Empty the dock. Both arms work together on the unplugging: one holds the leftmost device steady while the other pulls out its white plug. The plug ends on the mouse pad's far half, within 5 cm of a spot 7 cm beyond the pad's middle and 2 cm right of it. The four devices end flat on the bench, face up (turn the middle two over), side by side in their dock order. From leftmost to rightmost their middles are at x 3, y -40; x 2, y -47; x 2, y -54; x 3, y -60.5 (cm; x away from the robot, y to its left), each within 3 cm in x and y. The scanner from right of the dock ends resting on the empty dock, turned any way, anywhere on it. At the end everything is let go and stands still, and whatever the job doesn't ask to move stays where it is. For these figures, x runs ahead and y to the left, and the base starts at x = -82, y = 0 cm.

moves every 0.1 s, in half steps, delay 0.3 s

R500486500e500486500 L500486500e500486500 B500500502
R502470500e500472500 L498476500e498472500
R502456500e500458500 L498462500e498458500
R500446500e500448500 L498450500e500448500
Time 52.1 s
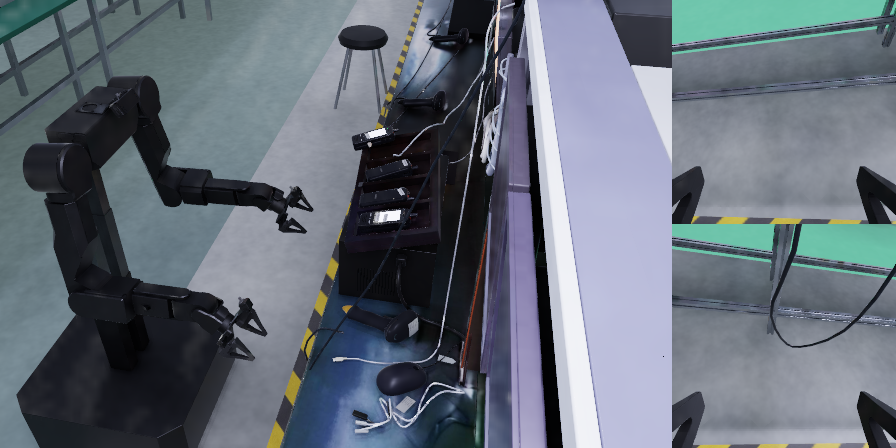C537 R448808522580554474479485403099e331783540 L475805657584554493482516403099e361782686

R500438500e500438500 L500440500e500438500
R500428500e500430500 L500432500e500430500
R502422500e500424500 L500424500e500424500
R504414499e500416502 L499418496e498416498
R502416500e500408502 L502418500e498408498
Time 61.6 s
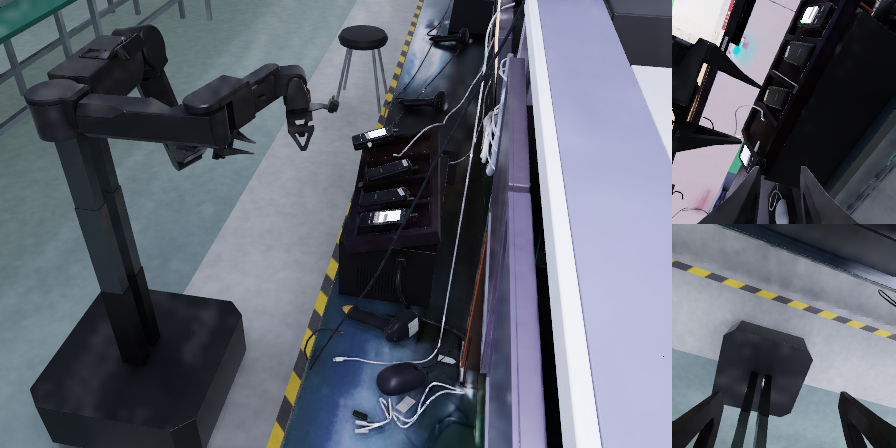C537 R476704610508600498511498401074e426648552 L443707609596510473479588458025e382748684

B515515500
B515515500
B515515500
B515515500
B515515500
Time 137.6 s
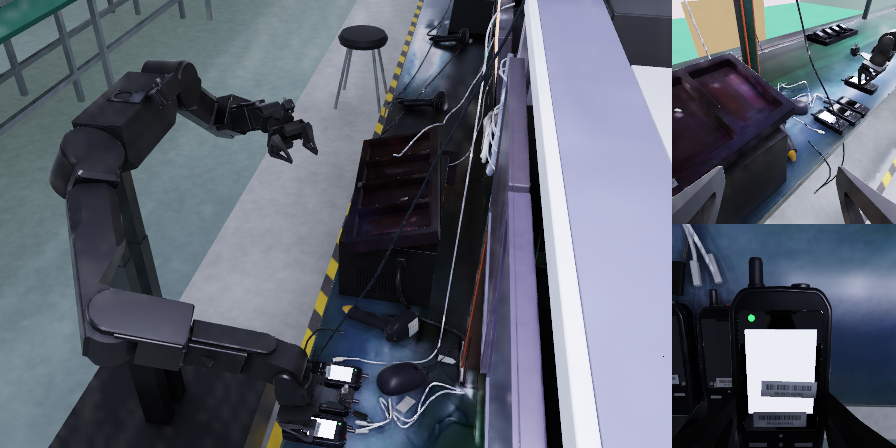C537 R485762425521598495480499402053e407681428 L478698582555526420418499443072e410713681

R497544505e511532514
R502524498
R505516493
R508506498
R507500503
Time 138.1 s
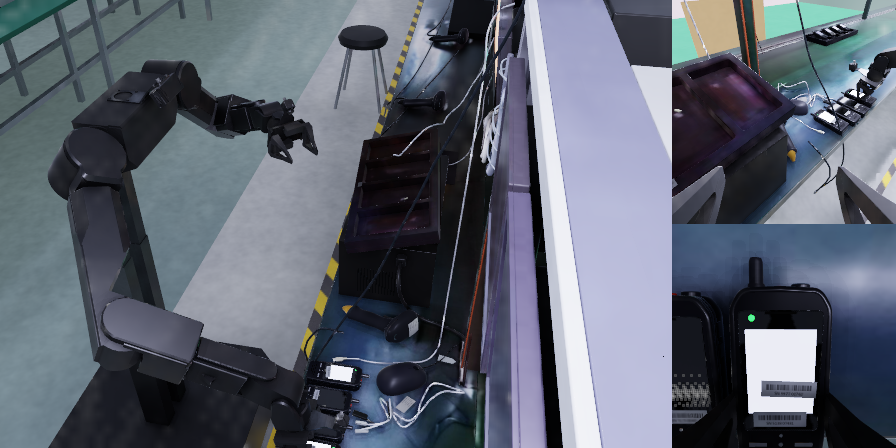C537 R483777425518598495480499402053e409687430 L478698582554526420417499444072e410713681

R505498503
R505498503
R505498503
R505498503
R505498503
R502498502
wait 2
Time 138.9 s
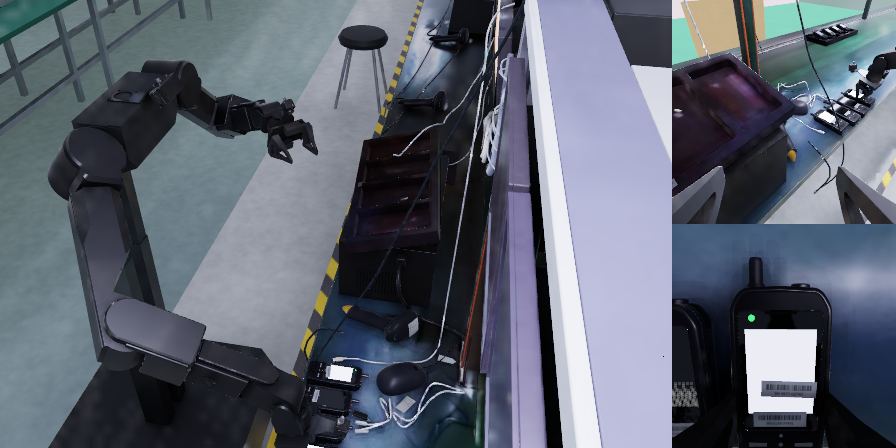C537 R484778425519598495480499402053e410688431 L478698582554526420417499444072e410713681

hold
R500498500500500500514
R500498500500500500511
R500498500500500500510
hold
hold
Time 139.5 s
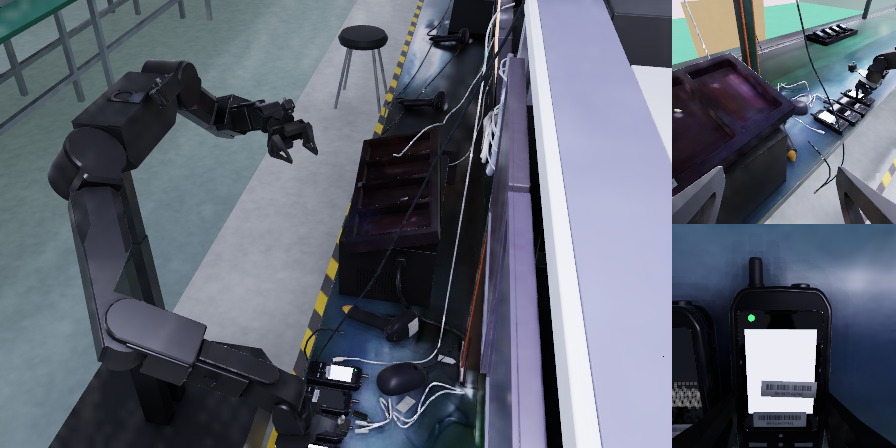C537 R485777425519598496480499402061e410688431 L478698582554526420417499444072e410713681

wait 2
R496476501
R492454502
R485418505
R485386495
R499388525503504493500
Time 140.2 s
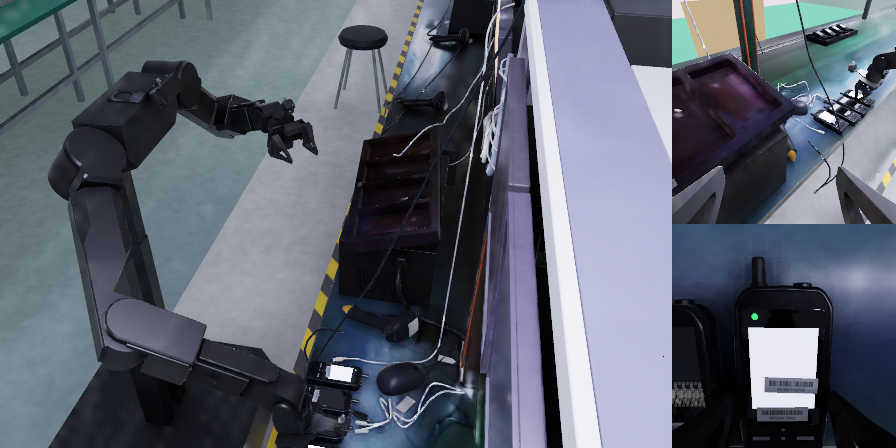C537 R483775428517599496481499402062e408686429 L478698582554526420417499444072e410713681

R514408561507506493500
R530450614511504494500
R545470636513508491500e533536522
R556486662515506491500e554554536
R554496671517506491500
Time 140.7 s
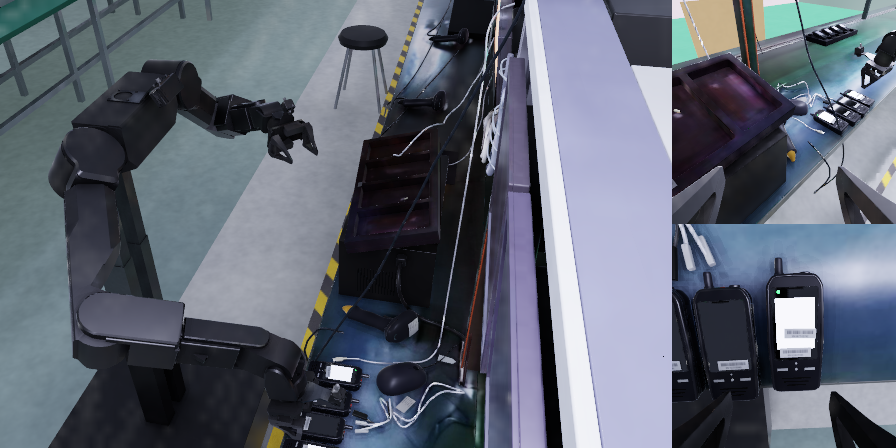C537 R484756436519598495470501405062e406683428 L478698582554526420417499444072e410713681

R544500661515506495500
R543492648513508495500
R545490648513508493500
R548490650515508493500e568552576
R547490648515510493500e565554585
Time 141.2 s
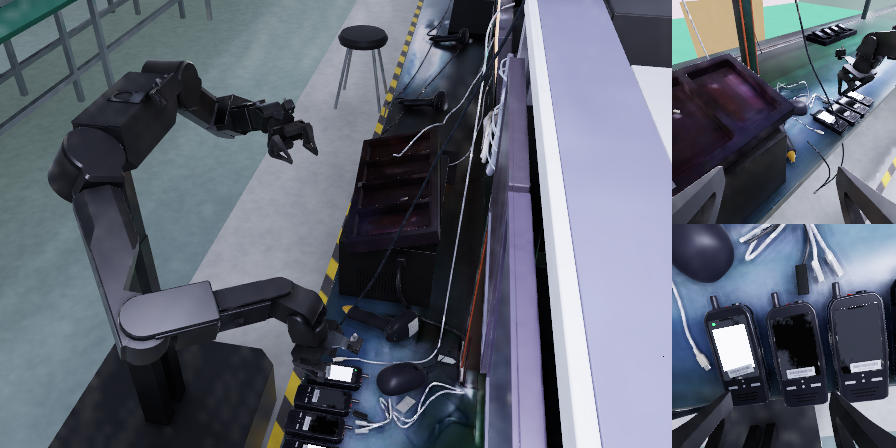C537 R495755468524597501460511409062e418692438 L478698582554526420417499444072e410713681

R542496645515512495500
R535502619510510498496
R531500596508510498500
R522500561506508499500
R517498544506506499500
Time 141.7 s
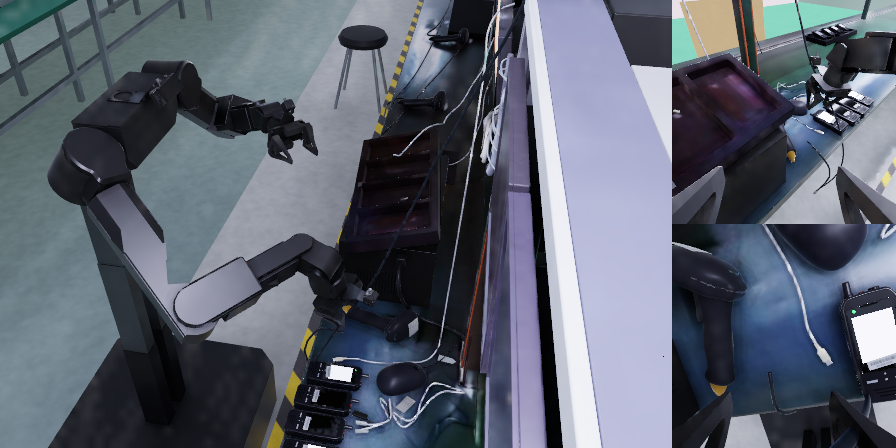C537 R506753503530595508453523415061e433702456 L478698582554526420417499444072e410713681

R507502515
R501504504
R498506498
R497504496
hold
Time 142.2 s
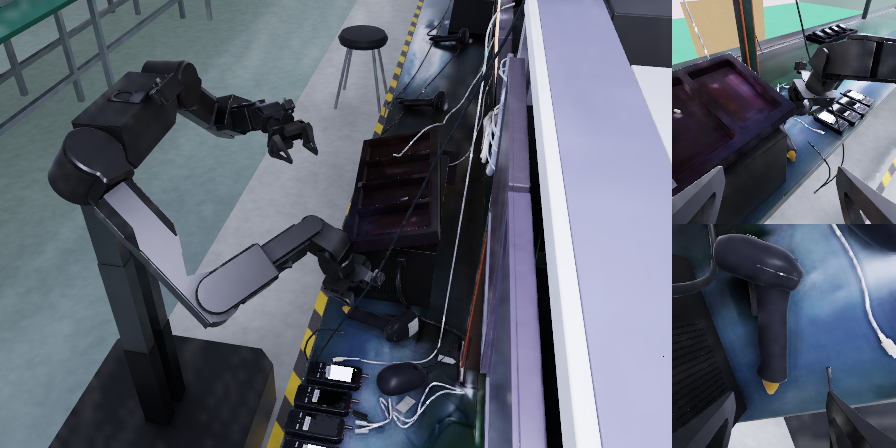C537 R510752513532594510450526418058e439705466 L478698582554526420417499444072e410713681

hold
hold
R507520507
R516538511502502500500
R523566524506504499500
R526580532508504498500
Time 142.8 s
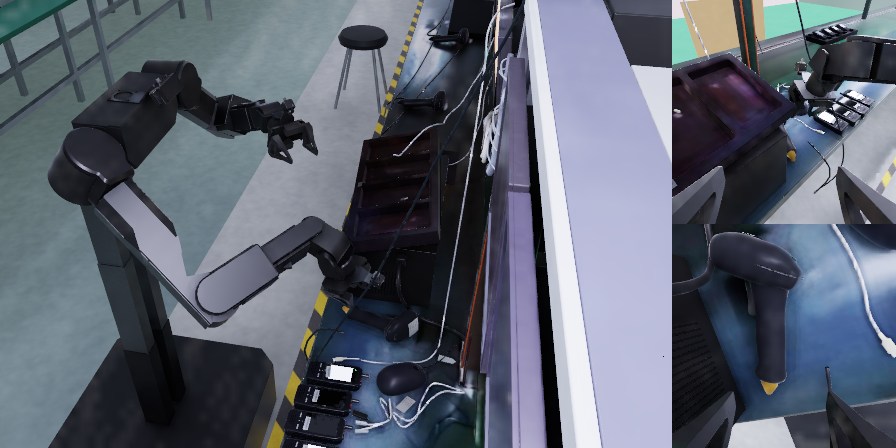C537 R512755512533594510449526418058e439708468 L478698582554526420417499444072e410713681

R521576524507506503500
R517564515503506504500
R518548509
R514546510
R510544510
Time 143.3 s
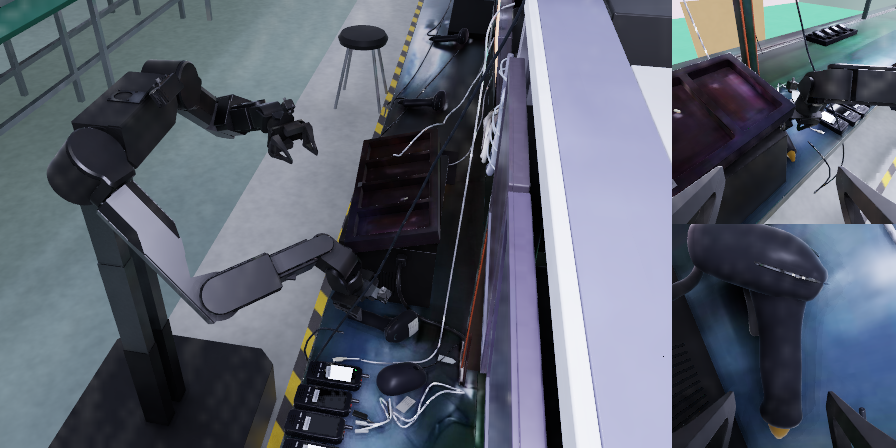C537 R517770517535593512448530420058e439714476 L478698582554526420417499444072e410713681

R509538506
R505522505
R501508504
R499498506
R500496508
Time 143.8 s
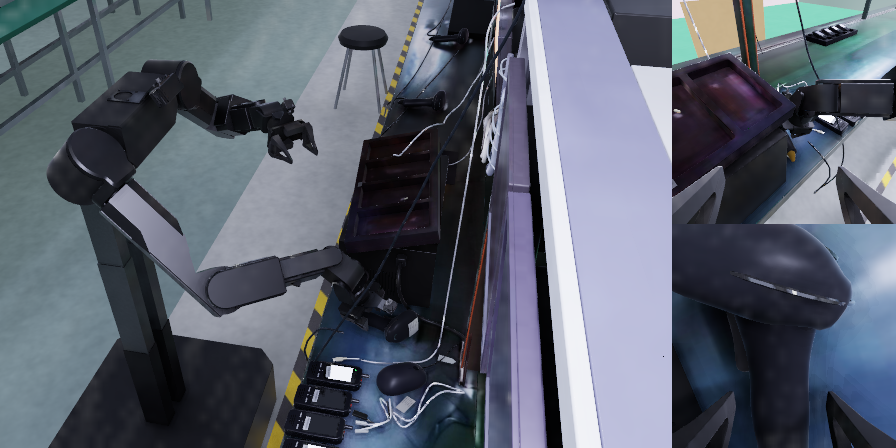C537 R520779518534593511447529421058e440716481 L478698582554526420417499444072e410713681

R500496510
R502496508
R501496506
R501496506
R500496502
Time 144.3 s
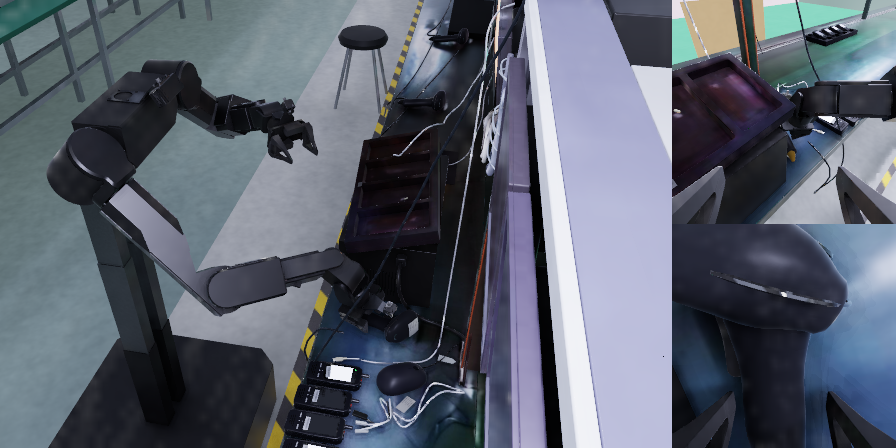C537 R520779518534593511446529421058e440716482 L478698582554526420417499444072e410713681

hold
hold
R500498500502500500460
R500498500502500500460
R500498500500500500460
R500500498500500500464
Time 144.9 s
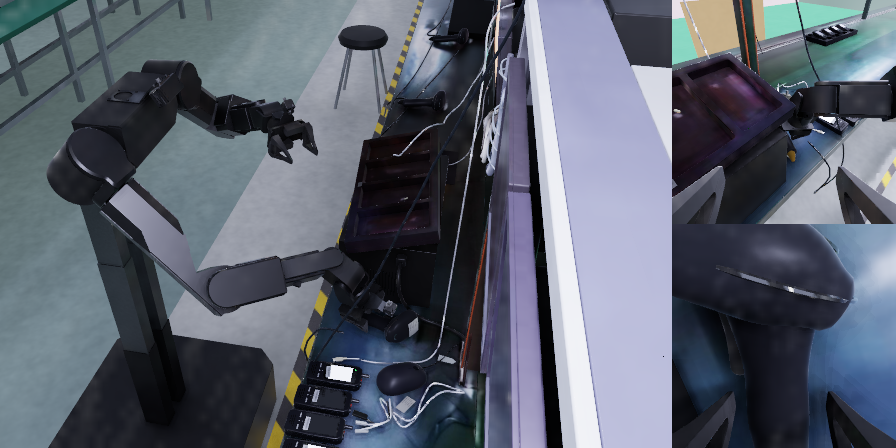C537 R520779519534593512447530421044e440716482 L478698582554526420417499444072e410713681

R502498500500500500464
R500498498500500500464
R492486481
R485472464
R483458442
R481452422
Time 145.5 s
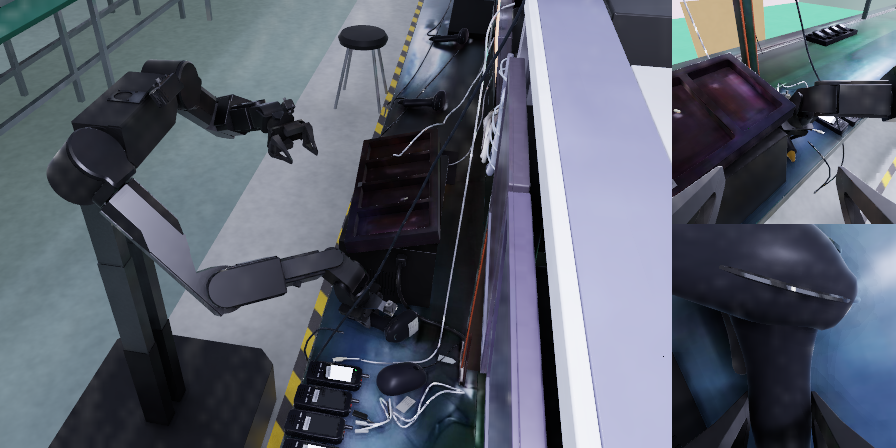C537 R520779520534593513447530421037e439716480 L478698582554526420417499444072e410713681

R477442433
R476430450
R477404466497494494490
R480380469497490493490
R503346473495478487490
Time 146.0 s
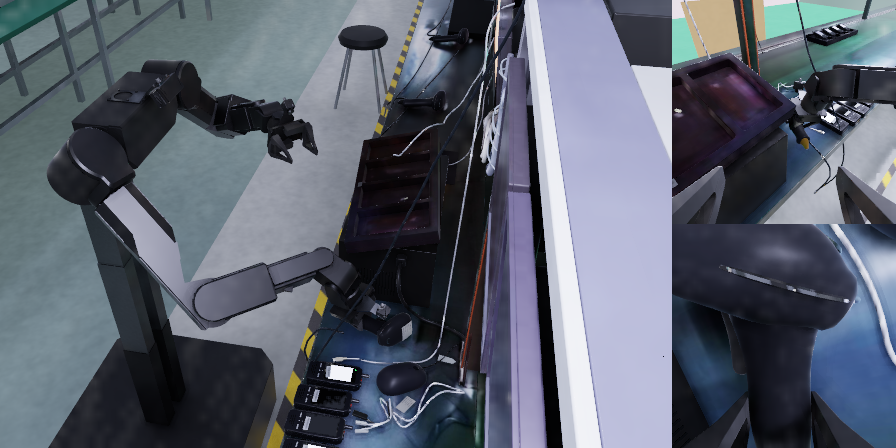C537 R513769508533594513445530422037e435712468 L478698582555526420417499443072e410713681

R514332477493468483490
R523334479491464483490e517402448
R519342484493464485490e512406457
R522358488493468485490
R522358486493468485490
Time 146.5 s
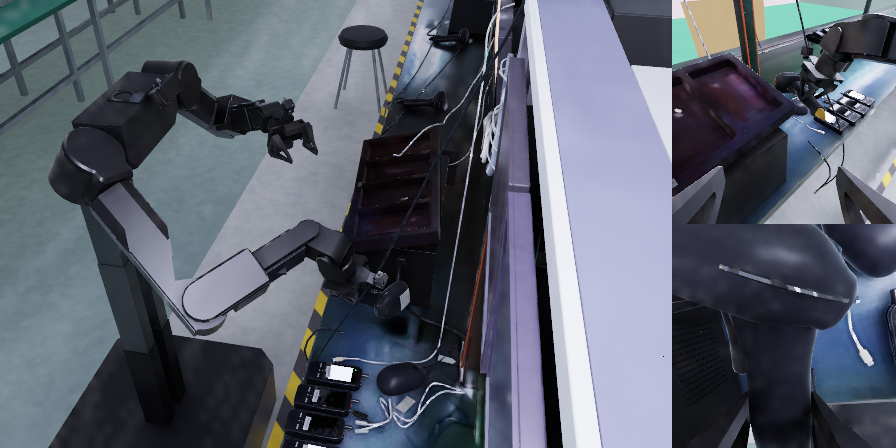C537 R512733505534592521467532411037e437695455 L478698582555526420417499443072e410713681

R524384510493476487490
R524410532494482491490
R524452575495488497490e549440542
R530476612497492496490e563452572
R530494633493492497490
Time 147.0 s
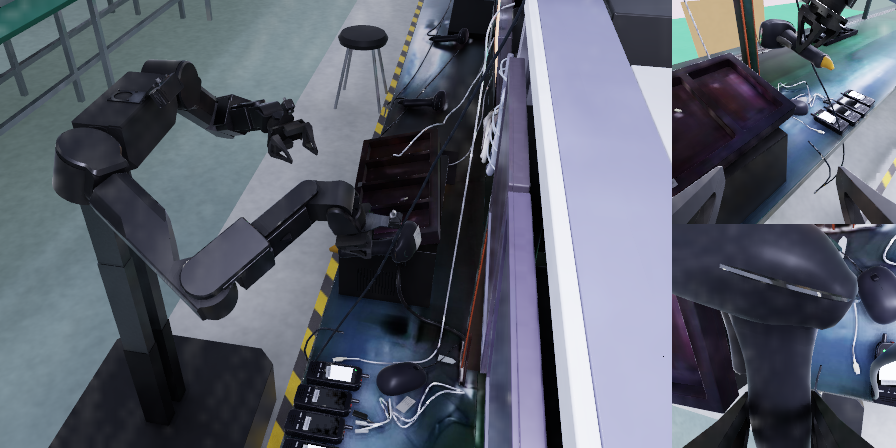C537 R516707507537589526490532406037e442680454 L478698582554526420417499444072e410713681

R529504637
R527514619
R527516599
R521530547
R513544514
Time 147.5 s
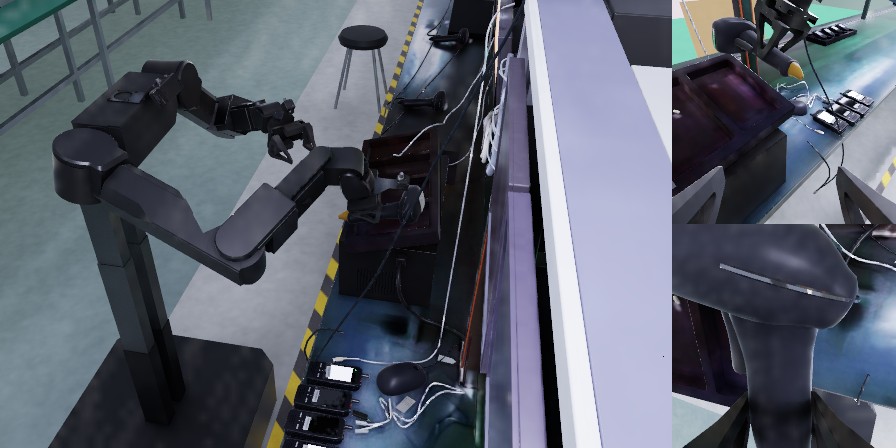C537 R522707542535589528496532405037e454675471 L478698582554526420417500444072e410713681

R507550493
R504550489
R504534491
R505526493
R505516493
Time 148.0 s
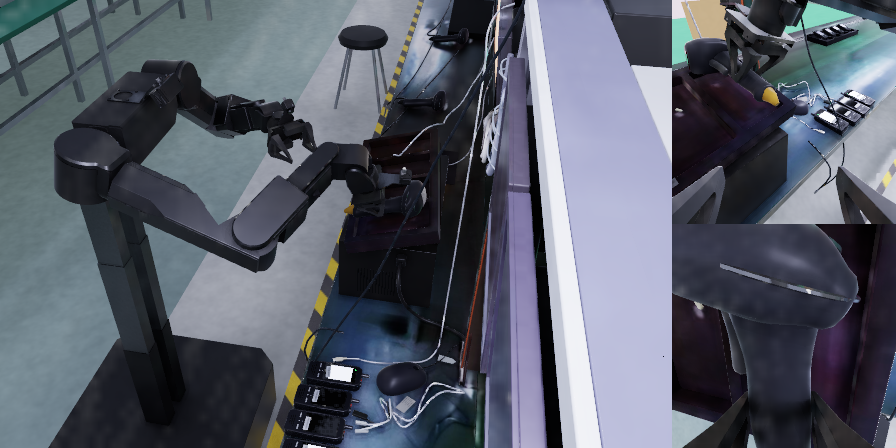C537 R524716547536589528495532405037e458679480 L478698583555526420418500443072e409713681

R505508493
R505502493
R505502493
R503502495
R503502493
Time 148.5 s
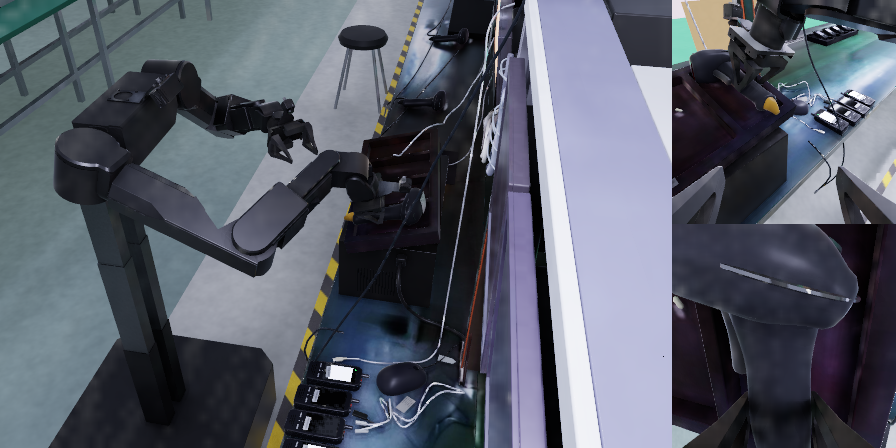C537 R524718547536589528495532405037e457681481 L478698583555526420418499443072e409713681

R503500495
R503500495
hold
hold
hold
R500498500500500500520
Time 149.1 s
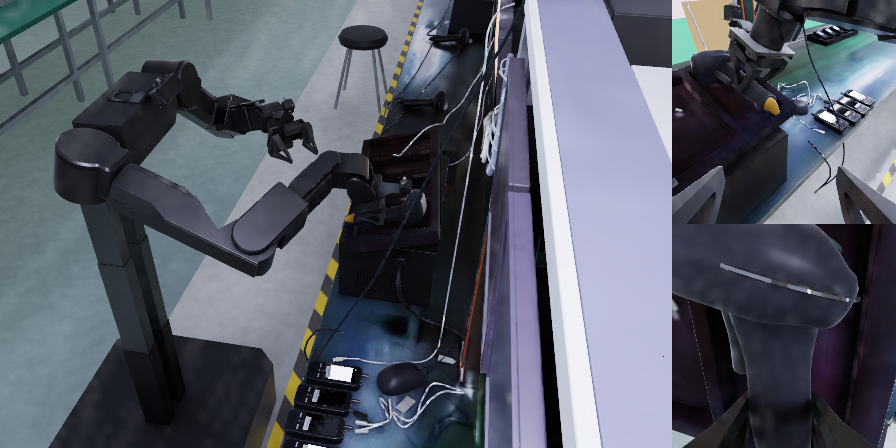C537 R525719546536589526494530405037e457681481 L478698583555526420418499443072e409713681

R500498500500500500520
R500498500500500500519
hold
hold
hold
hold
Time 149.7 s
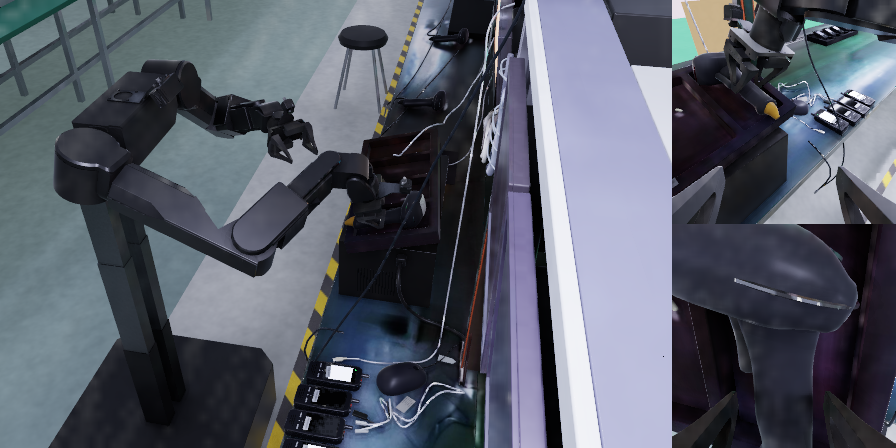C537 R525719546536589526494530405055e457681480 L478698583555526420418500443072e409713681

R493480493
R486462488
R476430478
R469408463499498494500
R456412441489488486500
R442426430480476481500
R439450426476474482500
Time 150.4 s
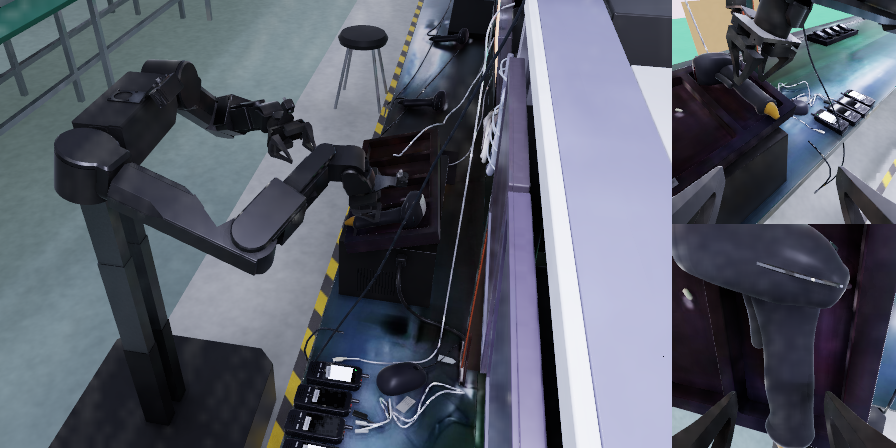C537 R520709544536590526494530405056e456676475 L478698583555526420418500443072e409713681

R449460432478476482500e456436419
R461474454483480487500e465444444
R469478463486486490500
R482488481493494495500
R490496490
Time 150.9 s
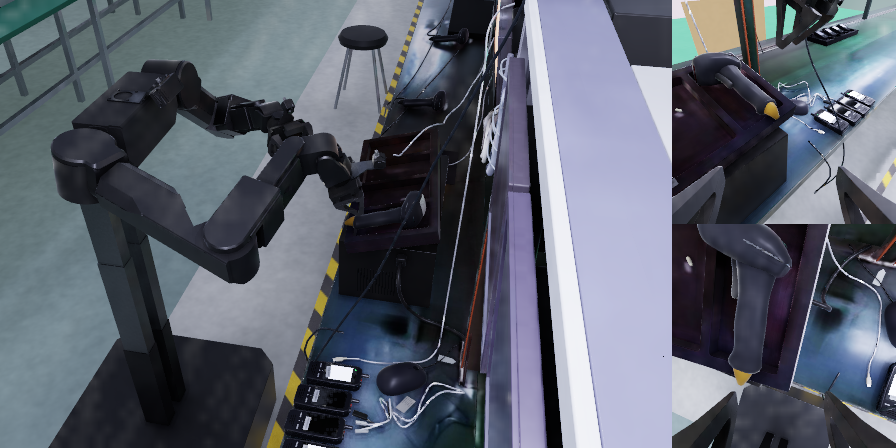C537 R509697529543588519516514402056e449664460 L478698583555526420418500443072e409713681

R499496492
R500494492
R499494492
R499494492
R499496494
hold
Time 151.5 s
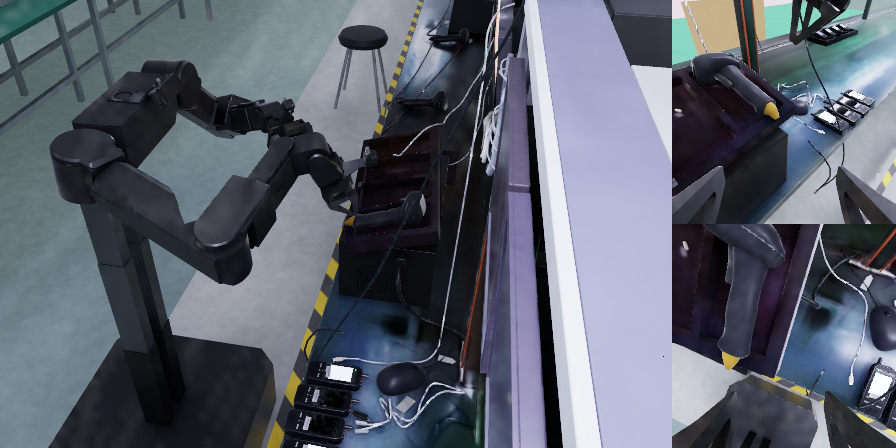C537 R507696527544588518519511402056e447661456 L478698582555526420418500443072e410713681

hold
hold
hold
hold
hold
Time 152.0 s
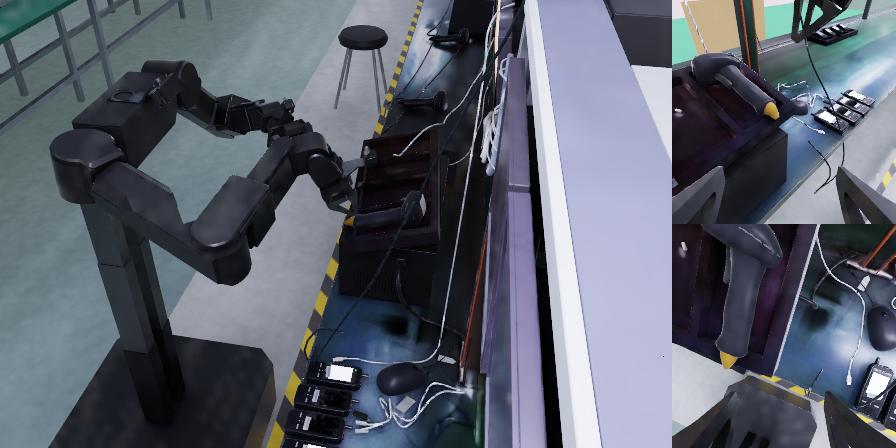C537 R507696527544588518519510402056e447660456 L478698582555526420418500443072e410713681

hold
hold
hold
hold
hold
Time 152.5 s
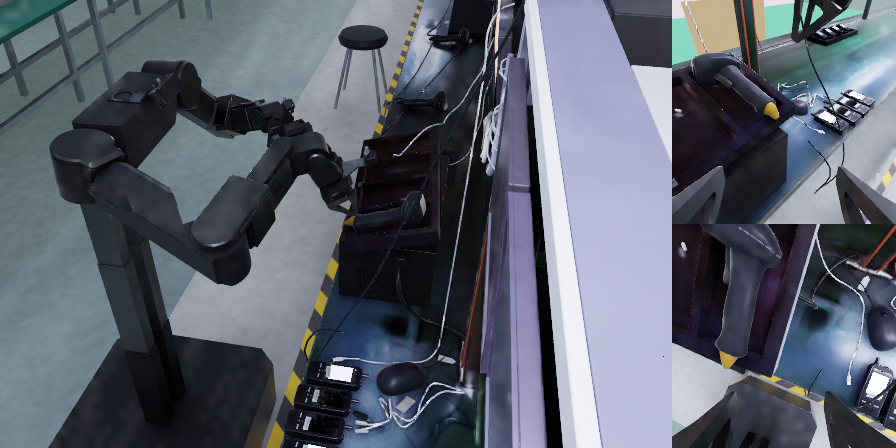C537 R507696527544588518519510402056e447660456 L478698582555526420418500443072e410713681

hold
hold
hold
hold
hold
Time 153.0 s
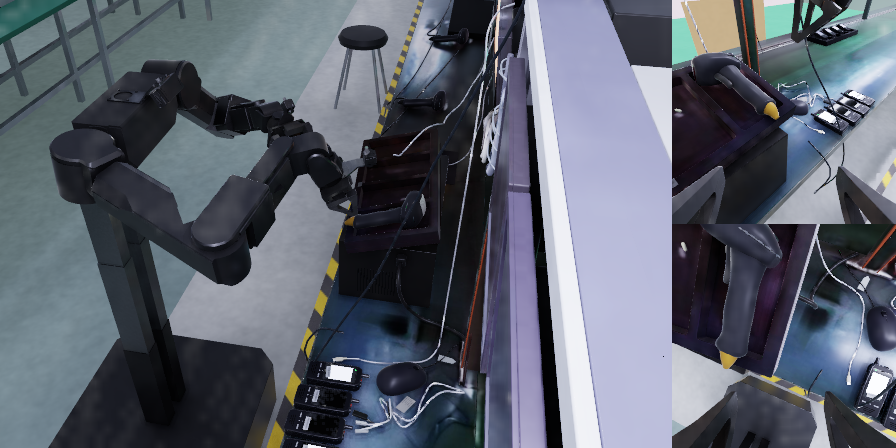C537 R507696527545588518519510402056e447660456 L478698582555526420418500443072e410713681

done
